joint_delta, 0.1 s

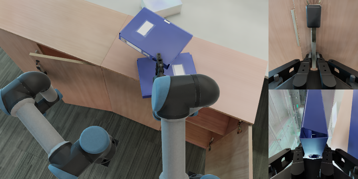R joints -152 -41 122 -261 -93 90, 499 152 172, 91 43 0, 0 0 -100, 34. L joints -113 -1 80 -224 -139 28, 316 868 -208, 91 20 -37, 22 -98 -1, 9. Camera -133 15 1213, 37 16 -91, 39 -92 0

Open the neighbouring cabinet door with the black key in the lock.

R500500500500500500466 L539497646307583423491
